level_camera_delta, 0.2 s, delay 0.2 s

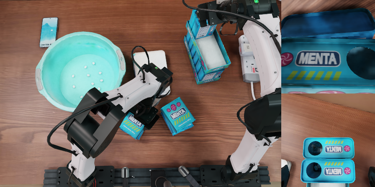R 222 663 491, -18 80 57, 96 1 28, 88. L -31 848 164, -25 91 -34, 81 0 -59, 80. Camera 903, -2 95 30, 100 2 0

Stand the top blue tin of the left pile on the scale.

R500500500500500500501 L505461505511500499459
